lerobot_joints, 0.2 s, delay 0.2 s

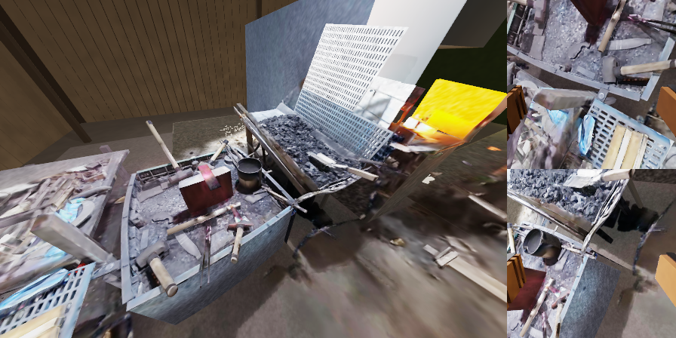R joints -82 6 114 -83 106 61, 430 -494 689, 78 2 -62, -40 -75 -53, 68. L joints -101 6 -116 -114 121 2, 383 488 674, 56 -2 -83, -56 -75 -36, 68. Base. Head 0 38. Camera 262 2 845, 79 0 -62, 0 -100 0
{"right_j1.pos": -82.4, "right_j2.pos": 5.7, "right_j3.pos": 113.9, "right_j4.pos": -83.3, "right_j5.pos": 106.1, "right_j6.pos": 61.0, "right_grip.pos": 100, "left_j1.pos": -101.1, "left_j2.pos": 6.4, "left_j3.pos": -115.9, "left_j4.pos": -114.1, "left_j5.pos": 120.8, "left_j6.pos": 2.0, "left_grip.pos": 100, "forward.pos": 0.0, "left.pos": 0.0, "turn_left.pos": 0.0, "pan.pos": 0.0, "tilt.pos": 38.4}

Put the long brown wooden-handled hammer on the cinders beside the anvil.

{"right_j1.pos": -82.4, "right_j2.pos": 5.7, "right_j3.pos": 113.9, "right_j4.pos": -83.2, "right_j5.pos": 106.1, "right_j6.pos": 61.0, "right_grip.pos": 100, "left_j1.pos": -101.1, "left_j2.pos": 6.4, "left_j3.pos": -115.9, "left_j4.pos": -114.1, "left_j5.pos": 120.8, "left_j6.pos": 2.0, "left_grip.pos": 100, "forward.pos": 18.9, "left.pos": -3.2, "turn_left.pos": -1.7, "pan.pos": 0.0, "tilt.pos": 38.4}
